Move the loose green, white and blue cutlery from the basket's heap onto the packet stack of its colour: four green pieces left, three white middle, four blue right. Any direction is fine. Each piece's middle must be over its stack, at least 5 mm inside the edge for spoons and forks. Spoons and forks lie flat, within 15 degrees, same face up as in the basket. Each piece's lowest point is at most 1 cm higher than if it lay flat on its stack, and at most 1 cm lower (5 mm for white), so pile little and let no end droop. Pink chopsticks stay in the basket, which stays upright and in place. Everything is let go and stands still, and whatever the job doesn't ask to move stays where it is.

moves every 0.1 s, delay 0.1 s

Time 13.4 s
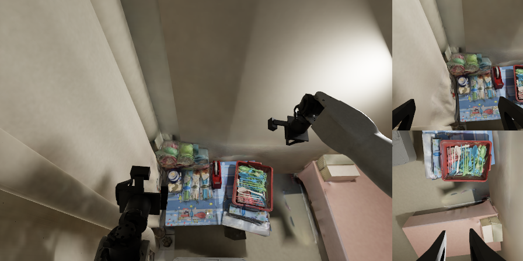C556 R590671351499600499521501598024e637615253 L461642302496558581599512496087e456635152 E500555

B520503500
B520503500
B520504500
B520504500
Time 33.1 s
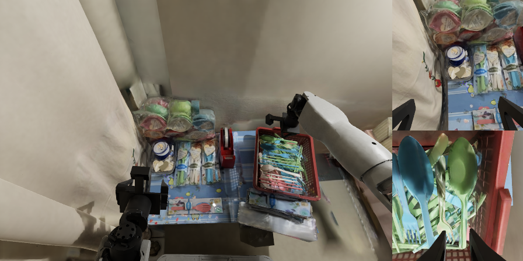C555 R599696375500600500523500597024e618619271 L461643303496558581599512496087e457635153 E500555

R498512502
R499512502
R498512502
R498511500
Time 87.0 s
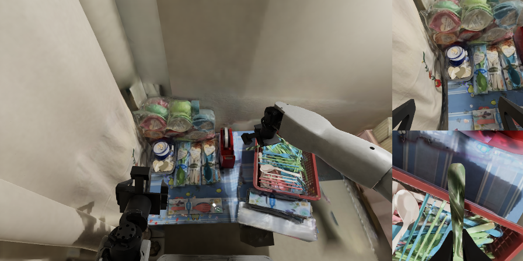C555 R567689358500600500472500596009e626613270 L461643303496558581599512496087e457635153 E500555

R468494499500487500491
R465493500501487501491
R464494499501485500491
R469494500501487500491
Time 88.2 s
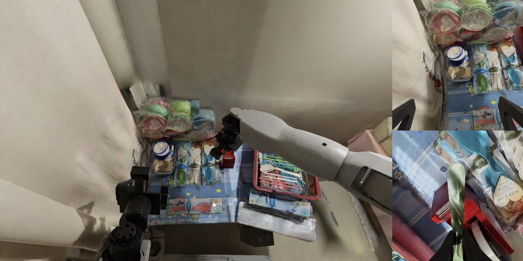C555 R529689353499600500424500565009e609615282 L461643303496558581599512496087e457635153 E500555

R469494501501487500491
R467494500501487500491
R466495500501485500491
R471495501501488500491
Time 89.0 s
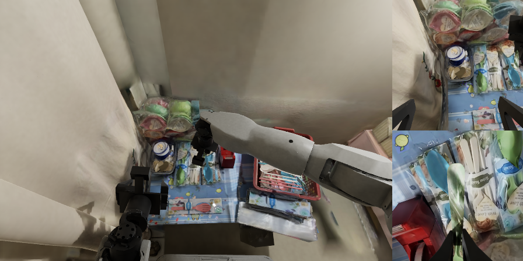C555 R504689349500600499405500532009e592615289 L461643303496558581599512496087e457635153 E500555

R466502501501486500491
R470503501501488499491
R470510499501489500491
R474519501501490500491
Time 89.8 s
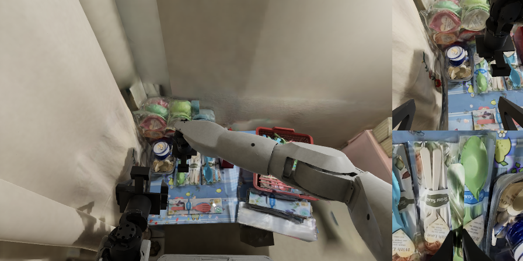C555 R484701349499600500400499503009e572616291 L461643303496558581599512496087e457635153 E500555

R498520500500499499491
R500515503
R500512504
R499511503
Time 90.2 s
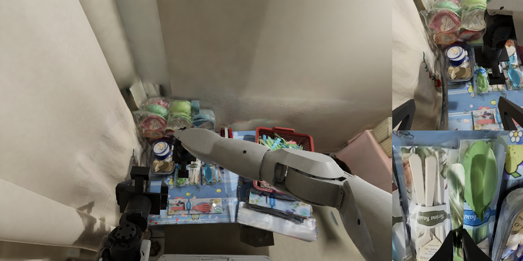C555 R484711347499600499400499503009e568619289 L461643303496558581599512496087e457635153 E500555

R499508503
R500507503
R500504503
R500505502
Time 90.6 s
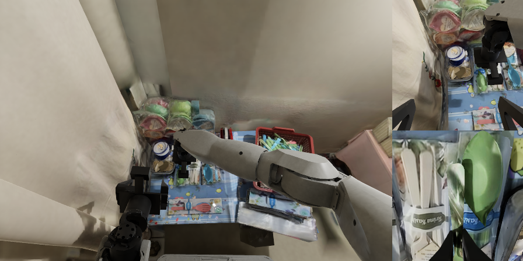C555 R484714348499600500400499503009e565619289 L461643303496558581599512496087e457635153 E500555

R499505503
R500506503
R500504502
R500501502500500500514
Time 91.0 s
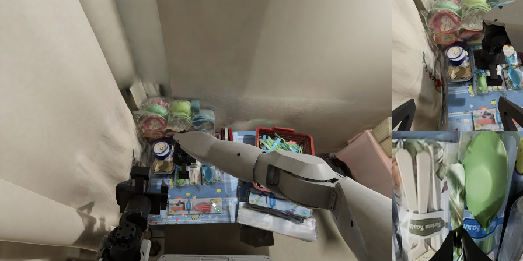C555 R484717348499600500400499503009e564620288 L461643303496558581599512496087e457635153 E500555

R500499503500500500507
R500499503501500500505
R501499503
R501499502
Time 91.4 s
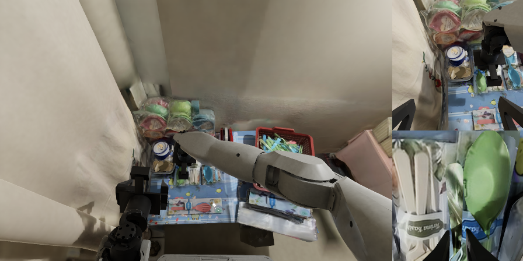C555 R483717348499600500400499502016e564620288 L461643303496558581599512496087e457635153 E500555

R501500502
R500500502
hold
hold
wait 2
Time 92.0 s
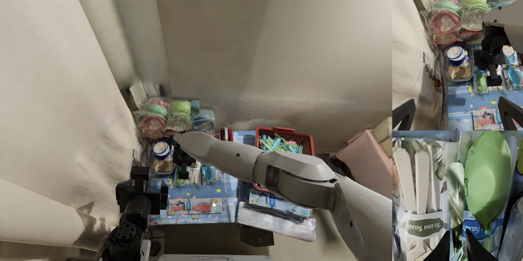C555 R484717348499600500400499502016e564620288 L461643303496558581599512496087e457635153 E500555

R500493500499500499500
R500485500
R499473500
R501464503
R508454506501503500500
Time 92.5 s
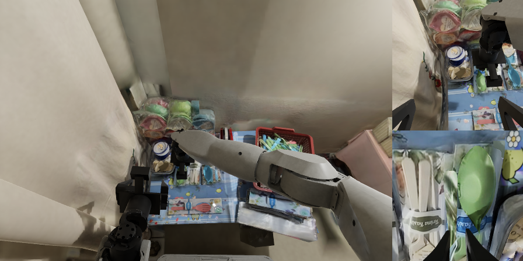C555 R482711346500600499400500501016e566619289 L461643303496558581599512496087e457635153 E500555

R513449506501505500500
R526456506501511500500
R538465507501516500500
R545482507500518500500
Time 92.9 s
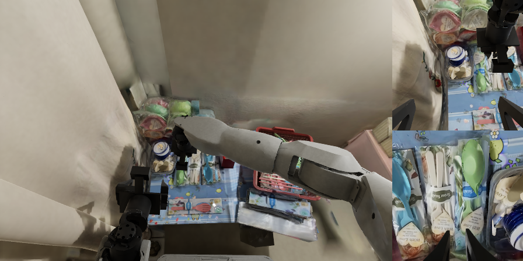C555 R487691348500600500401500512016e577615292 L461643303496558581599512496087e457635153 E500555

R546494506499518499500
R532503501499512499500
R530506498499512499500
R532504500499515500500
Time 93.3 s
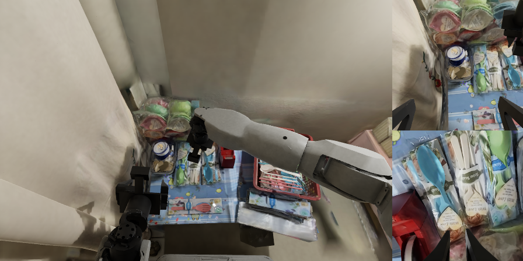C555 R503686352501600501406500534016e590614290 L461643303496558581599512496087e457635153 E500555

R524502500499512501500
R531503503500512500508
R536503503500515499508
R529504500499512499505
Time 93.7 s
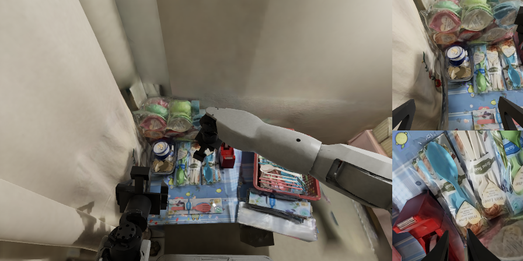C555 R512686352500600501414499550020e597615287 L461643303496558581599512496087e457635153 E500555

R531505501499513500500
R533504502499515500500
R526503500499511500500
R530504501500512500500
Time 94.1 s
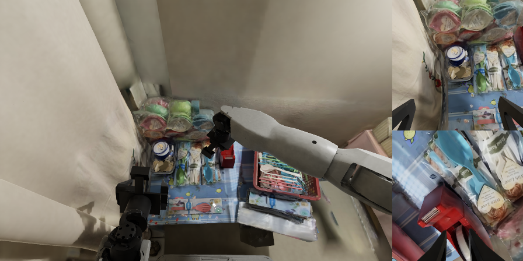C555 R524686353500600500424500565023e605615283 L461643303496558581599512496087e457635153 E500555

R534503502500516500500
R527503501499512500500e519497494
R531505501499512499500e519496493
R534503502500515500500
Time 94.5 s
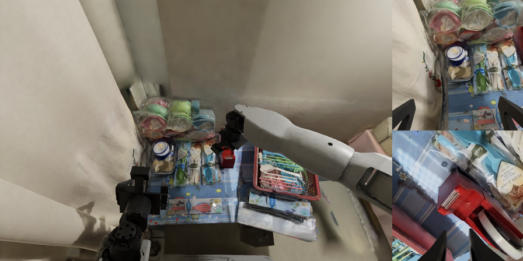C555 R535687353500600499437501578023e612615280 L461643303496558581599512496087e457635153 E500555

R527501504500512500500
R530503503500512500500
R534503503500516500500
R527504501500512500500
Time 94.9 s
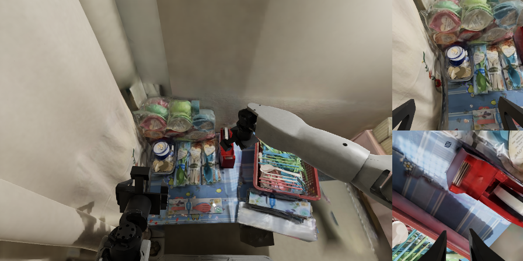C555 R546686355500600500453500588023e618614277 L461643303496558581599512496087e457635153 E500555

R531505500499512499500
R533503502499515500500
R526503501500512500500
R530504502500512500500
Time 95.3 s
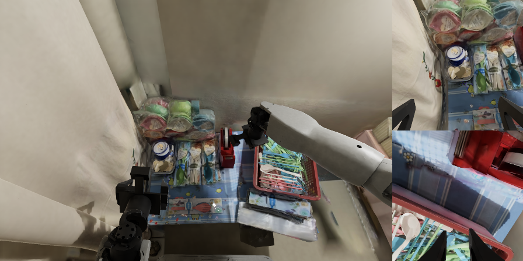C555 R556686356500600500470500595023e623613273 L461643303496558581599512496087e457635153 E500555

R534504502500516500500
R527504500499512500500
R531504501499512499500
R534503502500516500500
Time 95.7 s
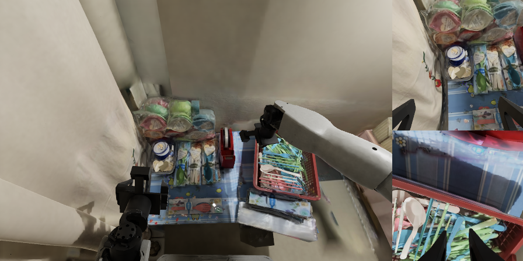C555 R567686357500600500487500599023e628613269 L461643303496558581599512496087e457635153 E500555

R527504502500513500500
R530511500499512499500
R533515501499514500500
R528515500499512500500
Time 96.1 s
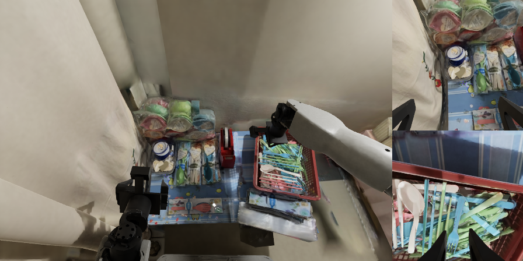C555 R578687358500600500506500600023e631612266 L461643303496558581599512496087e457635153 E500555

R518523498499507500500
R512527500500505500500
R509529498499504500500
R501520497
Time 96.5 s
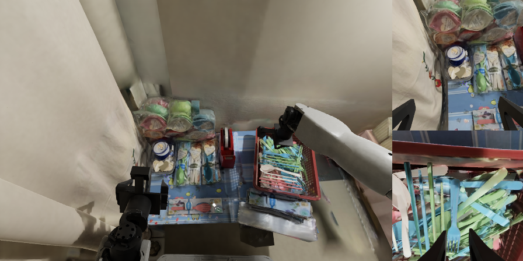C555 R587694359500600501517499599023e631614263 L461643303496558581599512496087e457635153 E500555

R497516498
R498515500
R499515500
R498512500
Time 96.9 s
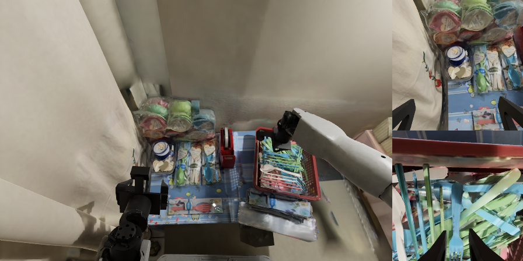C555 R587699359500600500518500598023e629617263 L461643303496558581599512496087e457635153 E500555

R498510498
R498509499
R499510499
R498510499e494509497
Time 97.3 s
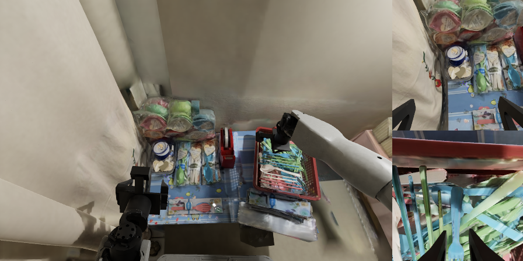C555 R587702359500600500518500598023e628618263 L461643303496558581599512496087e457635153 E500555

R498509499e494509497
R497511497
R498508498
R499505498
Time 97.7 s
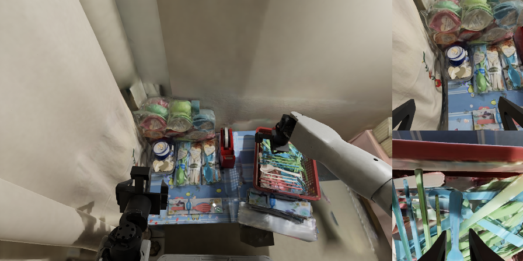C555 R586704359500600500518500598023e626619263 L461643303496558581599512496087e457635153 E500555

R499503499
R499503499
R500503499
R500503499
R499503499
R500502500
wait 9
R500502500
R500502500
R500502499
hold
hold
hold
hold
hold
R500504501
R500506501
R500507500
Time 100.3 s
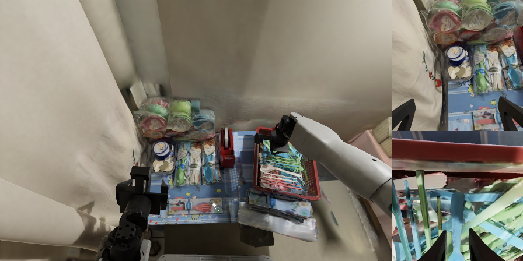C555 R586705359500600500518500598023e626620263 L461643303496558581599512496087e457635153 E500555

R499507500
R499508500
R499509499
R499508499
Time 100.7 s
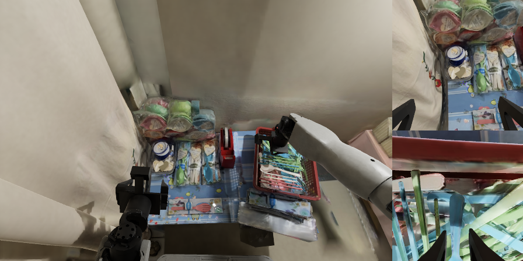C555 R587707359500600500518500598023e625620263 L461643303496558581599512496087e457635153 E500555

R499507499
R499505500
R499505500
R499504500500500500477
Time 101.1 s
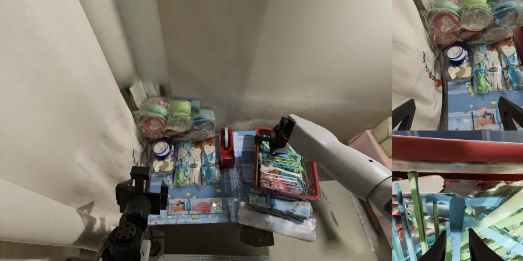C555 R587708359500600500518500598023e624621263 L461643303496558581599512496087e457635153 E500555

R499504499500500500477
R499504500501500500486
R499503500501500500486
R499503500501500500486
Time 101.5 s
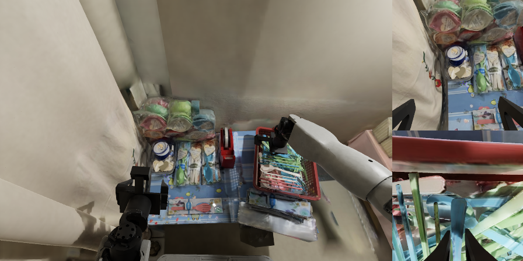C555 R587709359499600500518500598015e624621263 L461643303496558581599512496087e457635153 E500555

R499504499
R500504499
R499503499
R499503499
R499503499
R500494499
R500484499500500499490
R499470499
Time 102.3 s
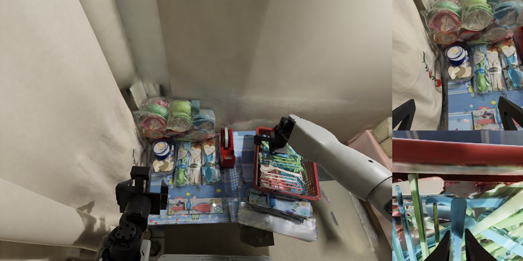C555 R586708359499600500518500598015e625621262 L461643303496558581599512496087e457635153 E500555

R501459502500499499490
R495456501501491499490
R486454502502485500490
R477466498501481500490
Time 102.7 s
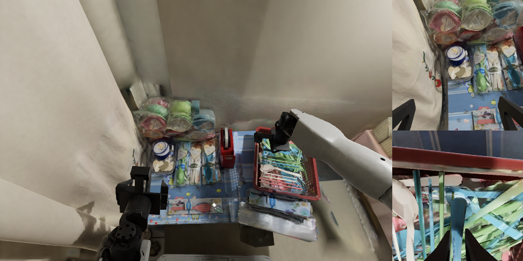C555 R583695356500600499511501599015e630617262 L461643303496558581599512496087e457635153 E500555

R475480495500480500490
R473490494500480500490
R473495494500480500490
R472496494500480500490
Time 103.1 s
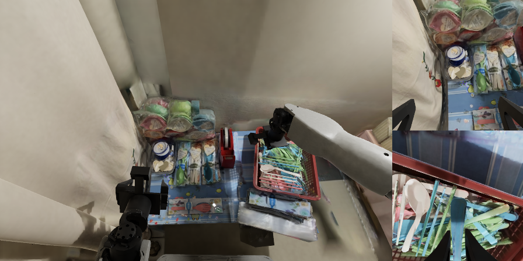C555 R574688354501600500483500599015e631613265 L461643303496558581599512496087e457635153 E500555

R471496494500480500490
R471494496501480501490
R472494497501480501490
R473495496501480500490
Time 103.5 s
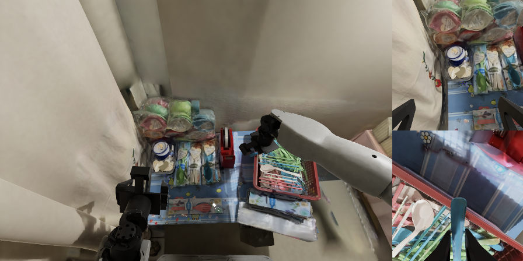C555 R563689350500600499456501590015e629614267 L461643303496558581599512496087e457635153 E500555

R472496496501479500490
R470496495500479500490
R471495495500480500490
R472494496501480500490
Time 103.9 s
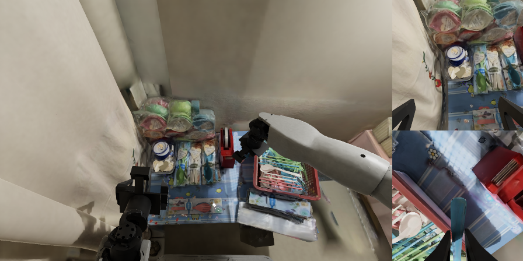C555 R552689347500600499432500573015e626614270 L461643303496558581599512496087e457635153 E500555

R472495496501480500490
R473496496501480500490
R472496496501480500490
R471497496501480500490
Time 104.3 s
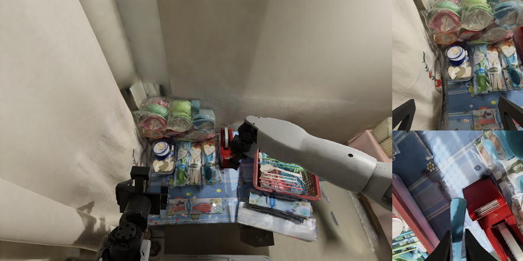C555 R542689344500600499414501551015e622614274 L461643303496558581599512496087e457635153 E500555

R472499496501480500490
R471503496500479500490
R472507496500479500490
R473516497501482500490
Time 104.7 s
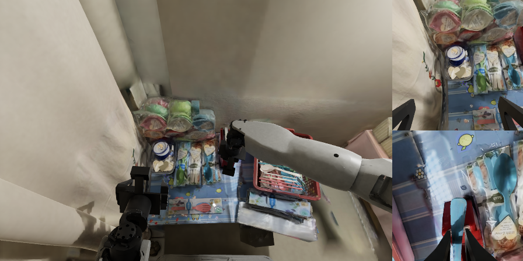C555 R530691340500600499403500524015e616614278 L461643303496558581599512496087e457635153 E500555

R476523498501484500490
R484521498501488499490
R490524500501493499490
R495528502500496500490
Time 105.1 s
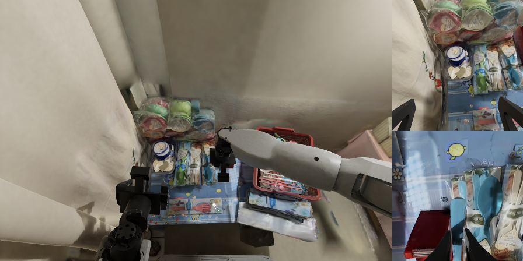C555 R522699338500600500400500504015e609616280 L461643303496558581599512496087e457635153 E500555

R499530503500497499490
R499522500
R499518500
R499514502
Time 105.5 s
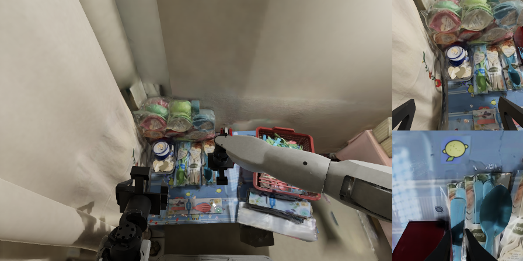C555 R521709338500600500400500500015e605619280 L461643303496558581599512496087e457635153 E500555

R501513504
R501511503
R501509503
R500507501
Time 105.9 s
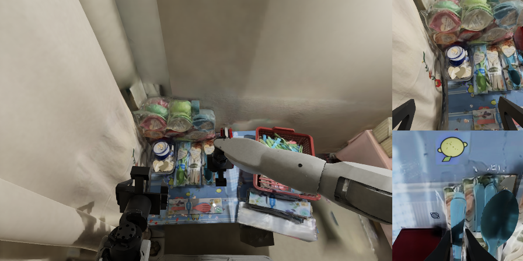C555 R521713339500600501400500500015e603620279 L461643303496558581599512496087e457635153 E500555

R501507502
R501506503
R501507503
R500506502
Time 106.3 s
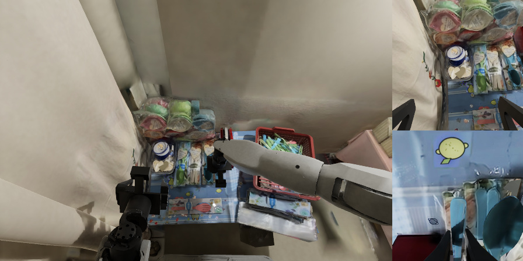C555 R521716339500600500400500500015e602621279 L461643303496558581599512496087e457635153 E500555

R500504502500500500514
R500501502500500500507
R501500503501500499505
R502500503
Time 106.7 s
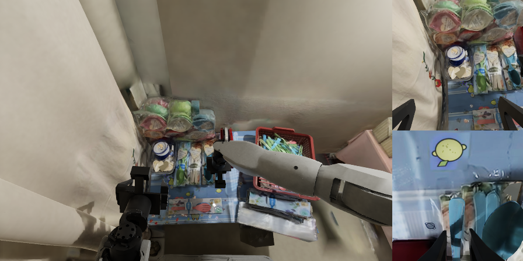C555 R520717339499600500400499500022e601622279 L461643303496558581599512496087e457635153 E500555

R502500503
R501500503
R501500503
R501500502
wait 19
R500493500
R500485500499500501500
R499472500
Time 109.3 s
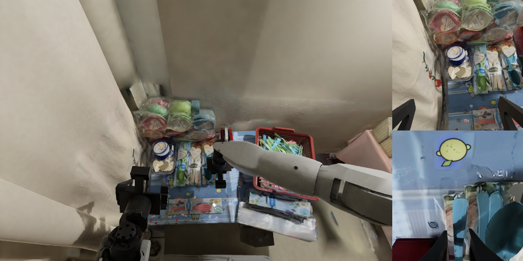C555 R520716338500600500400500500021e602621279 L461643303496558581599512496087e457635153 E500555

R502463503
R511455507501507500500
R518452507501513500500
R527465506500517500500
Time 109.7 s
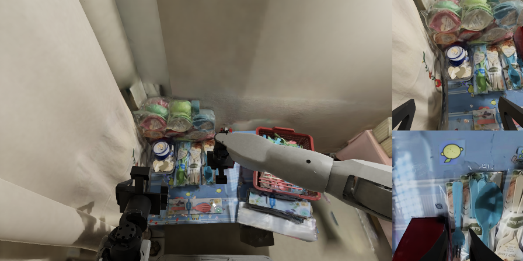C555 R521701339500600499400500505021e608618279 L461643303496558581599512496087e457635153 E500555

R532479505500519500500
R533490504500520500500
R533496503500520500500
R531502500499519500500
